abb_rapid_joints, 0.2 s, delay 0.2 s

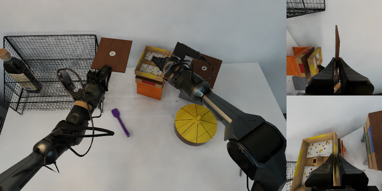R joints 30 113 -94 -39 40 82, 508 -105 187, 71 -3 -70, -36 -88 -33, 9. L joints -24 85 -43 -1 -39 -93, 417 111 285, 92 -40 -1, 1 0 100, 6. Camera 25 15 792, 50 -3 -87, -5 -100 0
T_ROB_R: MoveAbsJ [29.8,113.2,-94.4,-38.8,40.2,81.7], vmax, fine, tool0;
T_ROB_R: g_MoveTo 9.1;
T_ROB_L: MoveAbsJ [-23.6,85.5,-43.2,-0.7,-39.4,-92.5], vmax, fine, tool0;
T_ROB_L: g_MoveTo 5.9;

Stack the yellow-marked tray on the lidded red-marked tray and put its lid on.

T_ROB_R: MoveAbsJ [30.2,114.2,-91.4,-44.0,36.9,88.5], vmax, fine, tool0;
T_ROB_R: g_MoveTo 0.0;
T_ROB_L: g_MoveTo 0.0;
